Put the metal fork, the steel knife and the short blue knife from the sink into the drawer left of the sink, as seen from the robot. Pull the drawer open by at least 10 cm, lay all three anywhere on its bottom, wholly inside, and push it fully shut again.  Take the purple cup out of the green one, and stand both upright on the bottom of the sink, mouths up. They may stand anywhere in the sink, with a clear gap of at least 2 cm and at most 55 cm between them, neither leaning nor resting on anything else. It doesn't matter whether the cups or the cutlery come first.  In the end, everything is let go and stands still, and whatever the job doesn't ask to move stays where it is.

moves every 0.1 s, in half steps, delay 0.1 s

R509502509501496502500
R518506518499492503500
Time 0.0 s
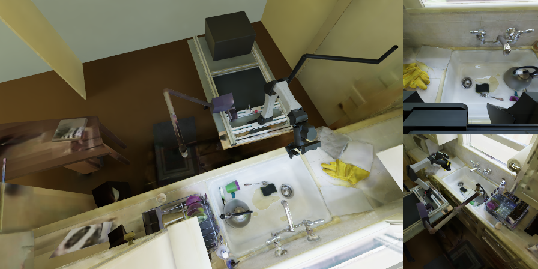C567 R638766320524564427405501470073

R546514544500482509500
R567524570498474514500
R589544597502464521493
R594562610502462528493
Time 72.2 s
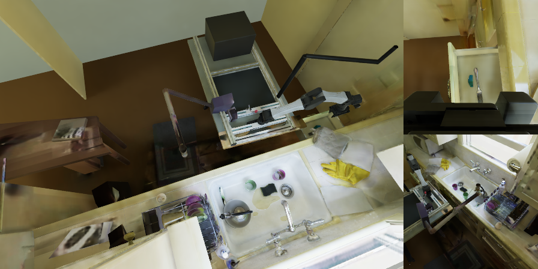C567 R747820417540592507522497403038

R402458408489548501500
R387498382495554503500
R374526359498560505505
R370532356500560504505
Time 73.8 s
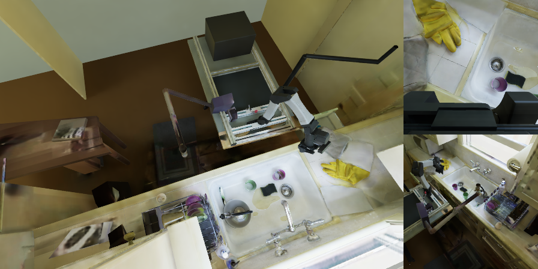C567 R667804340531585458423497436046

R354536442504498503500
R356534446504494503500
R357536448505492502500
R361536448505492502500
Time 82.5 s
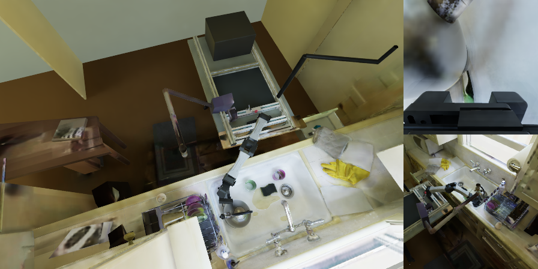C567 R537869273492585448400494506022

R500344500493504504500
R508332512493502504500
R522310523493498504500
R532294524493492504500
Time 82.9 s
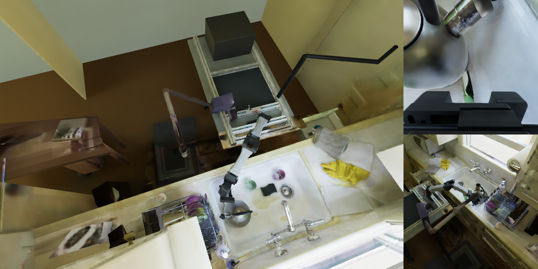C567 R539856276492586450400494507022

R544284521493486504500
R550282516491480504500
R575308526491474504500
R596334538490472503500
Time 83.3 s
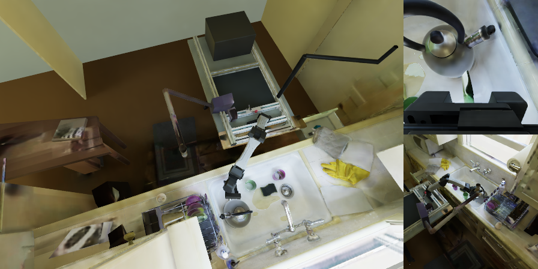C567 R545831281494588453400495502022

R630380557494470501500
R650414569497470499500
R662436577497472499500
R660444578496474500500
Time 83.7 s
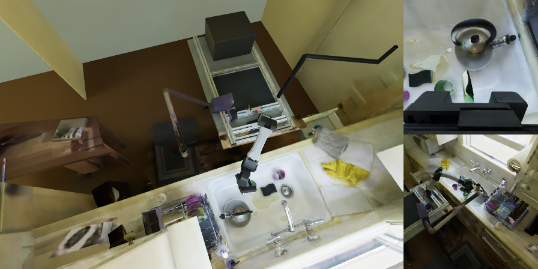C567 R566819291501589454401495488022

R657444579494478501500
R652444579494480501500
R650448580494484501500
R649452581496486500500
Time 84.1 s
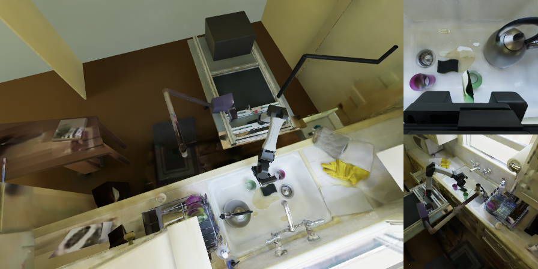C567 R593816303509590457404496472022

R646458585496488500500
R647462586497488499500
R645464587497490499500
R643466588499492498500
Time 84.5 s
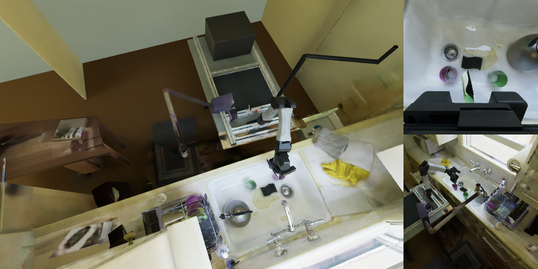C567 R620813316514590460409495458022

R640470592501494497500
R637472594501494497500
R636474592501494497500
R634474593500494496500
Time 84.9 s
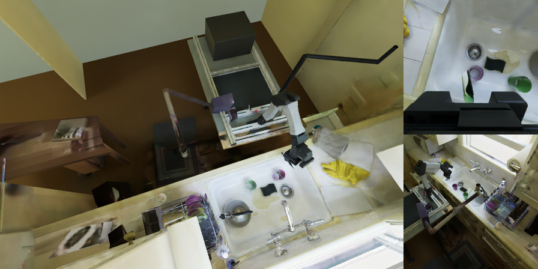C567 R644811327517591463415495448022

R632472589500492496500
R636468583497490495500
R640470581497484495500
R639470584497480495500
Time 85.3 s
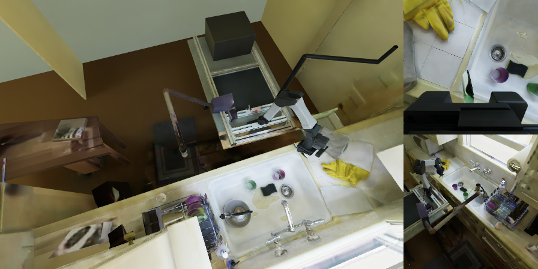C567 R671811345521593468424495435022

R635472590497474495500
R636470592496470493500
R631470596496462493500
R630470599496456495500
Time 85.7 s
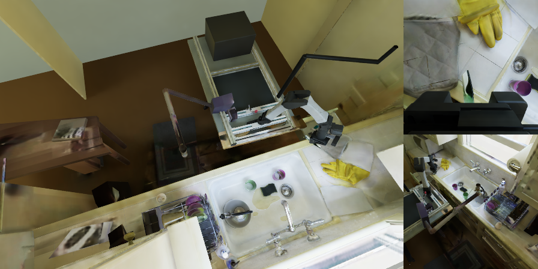C567 R695811362527593473439495421022

R626472603496450495500
R625472606496446495500
R622472609494440496500
R622470609494436496500
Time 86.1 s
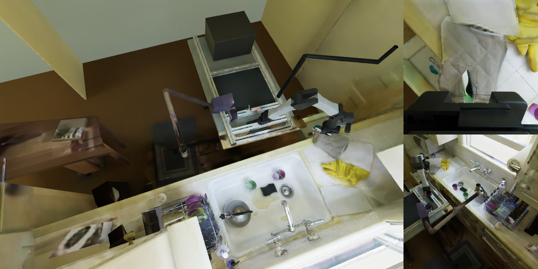C567 R715811378532592479459493409022

R625476610494434496500
R625480610494430496500
R617510594485434492500
R609534578478436486500
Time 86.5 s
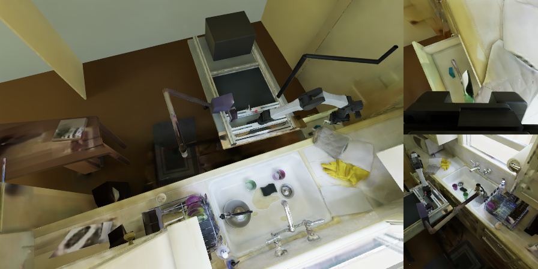C567 R739813399537592488495489401022

R585576547465446484500
R570604517452454479500
R543626488444464481500
R516650470438472488500
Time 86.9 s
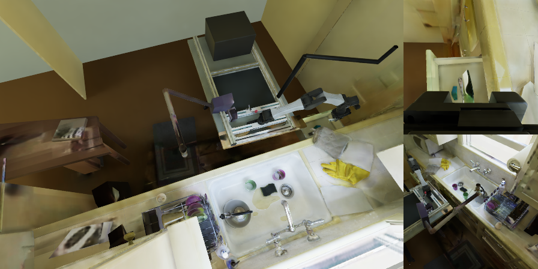C567 R758829410556582487518472406022

R493656454448482499500
R480648445458486505500
R480614445472492507500
R486580449483494506500
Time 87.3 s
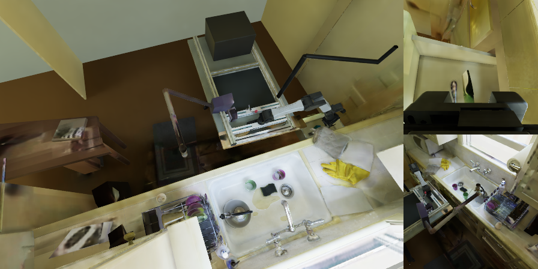C567 R760855407563573476524451416022

R491548460490496503500
R493530463
R492520470
R488518479
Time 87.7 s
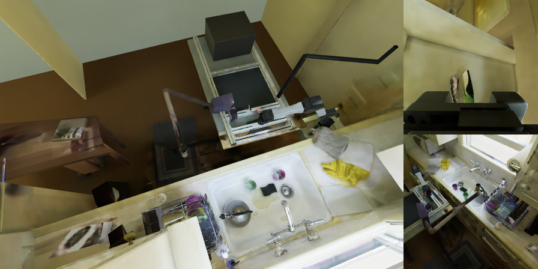C567 R759869403564572473526446420022

R488510484
R490502485
R493492486
R496488487
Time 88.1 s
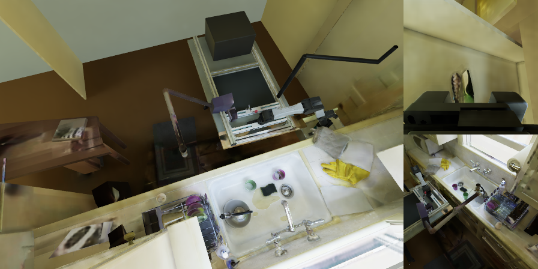C567 R758872402563572473527446420022

R496488487
R496488487
R498486487
R502484490
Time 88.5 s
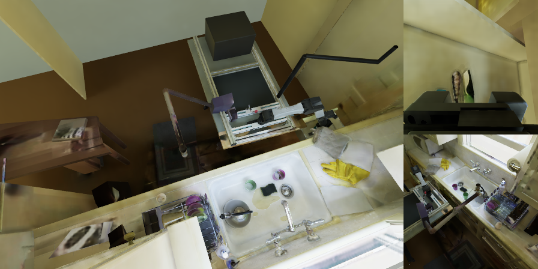C567 R757873402563573473528446421022

R505482493
R505482493
R505482493
R505482497
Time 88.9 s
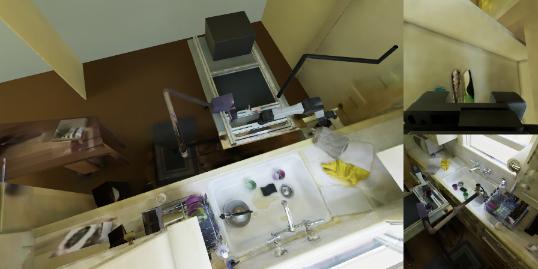C567 R757873401562573472529446421022

R507482501
R510484506
R510484511
R510486511
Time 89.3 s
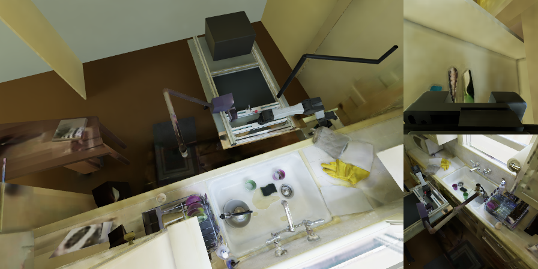C567 R756873399562574472528446421022

R509488509
R506492504
R504498503
R504500503
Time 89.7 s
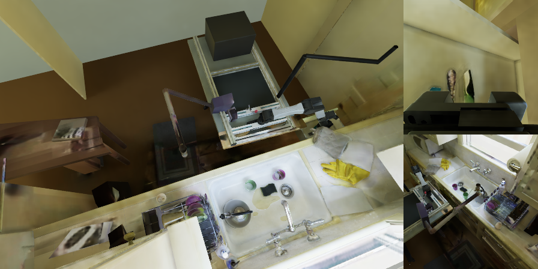C567 R757871399562573472528446421022

R504498503
R504500503
R504500503
R504498503
R504500503
R504498503502500499514
R504500503502500499514
R504498503502500499509
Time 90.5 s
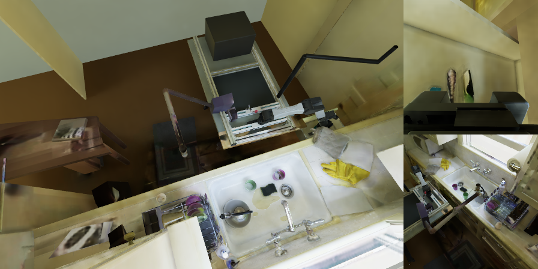C567 R757871399562573472528446421026

R504498503
hold
hold
hold
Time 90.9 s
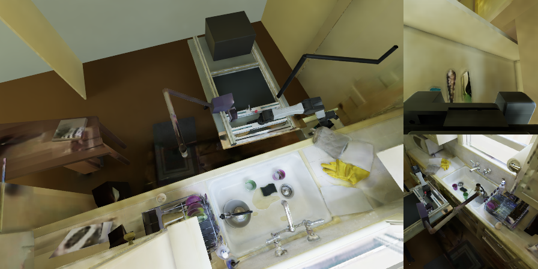C567 R757871399563573472528446421035

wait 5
R519446502501502493500
R536392505501502484500
R528366511507502488500
R508362516513502494500
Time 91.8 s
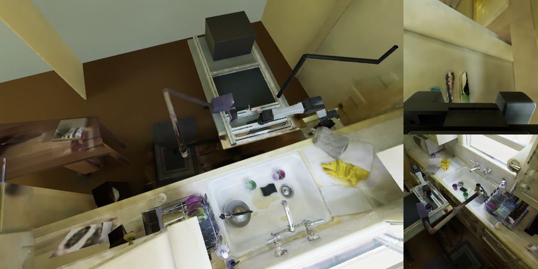C567 R759865400563573473527446420035

R477378531520504508500
R450406544523504520500
R438446575511506519495
R447464601497506508495
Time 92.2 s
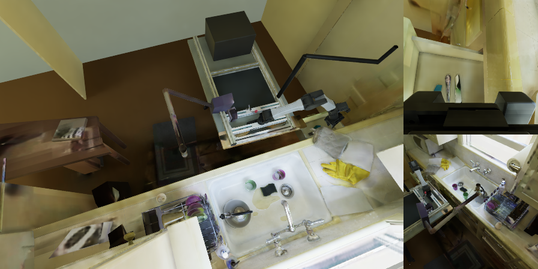C567 R757843402560577476527453416035

R445486634472506498491
R438504646452508492491
R433518628442512490495
R435532600439516490492
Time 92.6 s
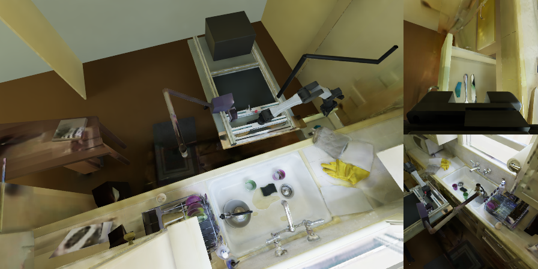C567 R748836428559575470530445422018

R453568554446518491491
R459600520454518493493
R471624485467518496495
R479632470476514501495
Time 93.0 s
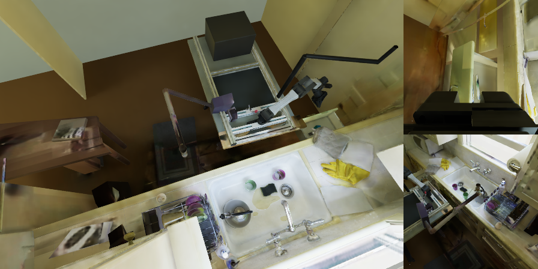C567 R742841445563562454525427436005

R490612461485510501500
R497590453489506501500
R500562445490504503500
R494552429488504508500
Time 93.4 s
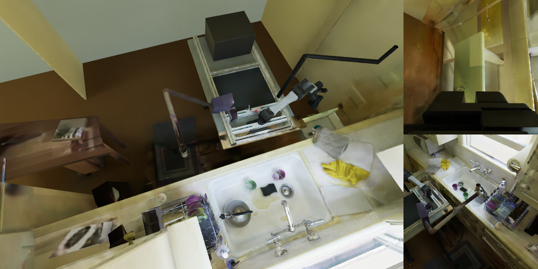C567 R742853444563559450521425437000

R486554411485504514500
R487548410485502514500
R498538396486500513500
R506532370487500515500
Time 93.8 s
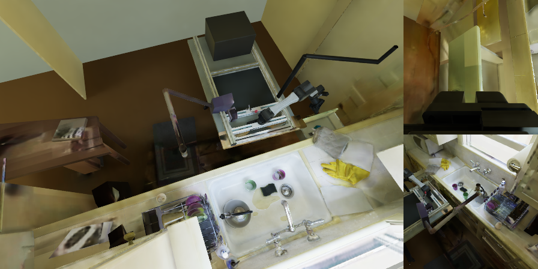C567 R745856437565557449517424437000

R515526335486502516500
R520524308486506516500
R521522296484508517500
R519520302484506517500
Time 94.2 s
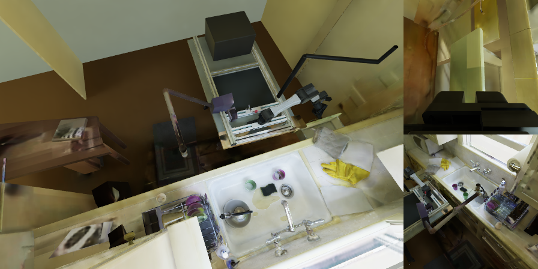C567 R751857423566558451518425436000

R511522326486504516500
R503522347486502516500
R494522378486502516500
R487522400485502514500
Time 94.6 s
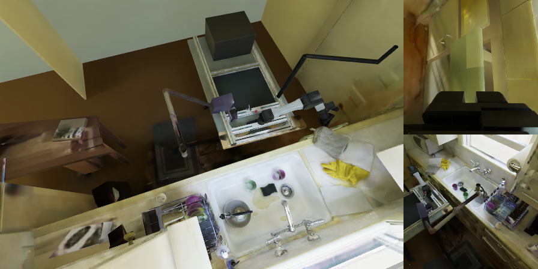C567 R757857402565559451518426435000

R484522412485504514500
R481522416484506512500
R483522415486508511500
R485522410485510510500
